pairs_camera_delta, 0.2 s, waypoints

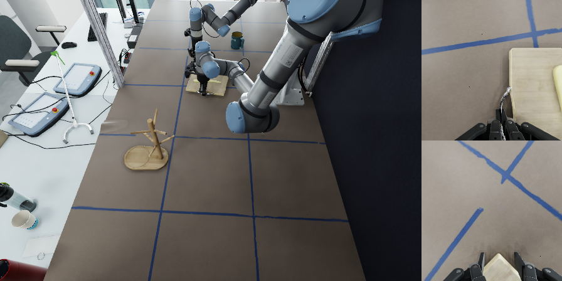R -88 -572 1606, 1 58 81, 82 -46 32, 56. L -41 -282 1389, 0 58 81, 19 -80 57, 6. Camera 999, 0 -58 -82

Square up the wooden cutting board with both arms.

R: position x=+0 y=+3 z=+4 rotation rx=+0.0 ry=+0.0 rz=+0.1 grip=+1 | L: position x=+0 y=+0 z=+0 rotation rx=+0.1 ry=+0.1 rz=+0.0 grip=-6
